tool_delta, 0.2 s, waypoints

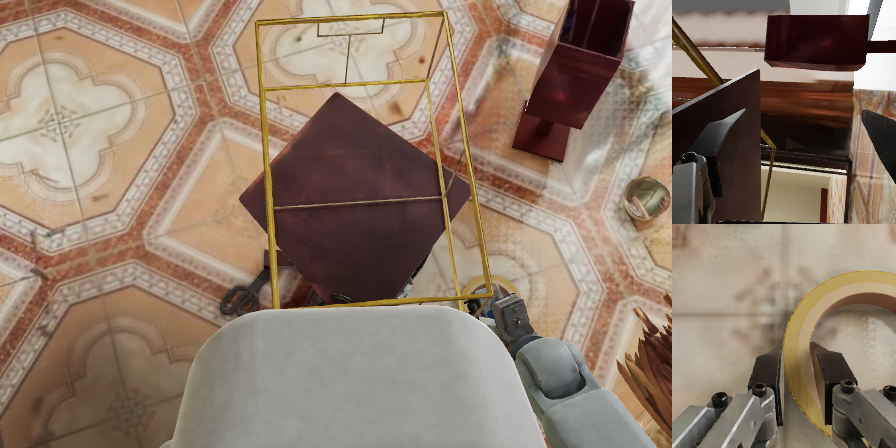R 226 1338 370, -22 83 51, 92 0 39, 18. L 140 1131 422, 63 -16 76, 10 99 12, 73. Camera 1354, 0 93 37, 100 0 0

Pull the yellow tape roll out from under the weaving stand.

R500500500500500500488 L499518493495500500502
